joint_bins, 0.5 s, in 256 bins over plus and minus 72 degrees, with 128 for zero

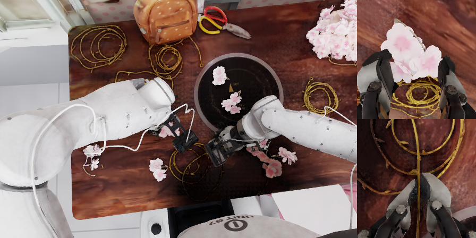R joints -39 -44 8 -95 -62 -49 18, 267 -48 29, -22 63 -74, 94 33 -1, 3. L joints -15 -77 48 -86 71 -42 4, 364 93 66, -12 -7 -99, -51 86 -1, 55. Camera 227 73 930, 18 -3 -98, -16 -99 0

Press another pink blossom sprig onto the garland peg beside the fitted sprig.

128 128 128 128 128 128 128 0 133 130 138 122 151 141 135 29
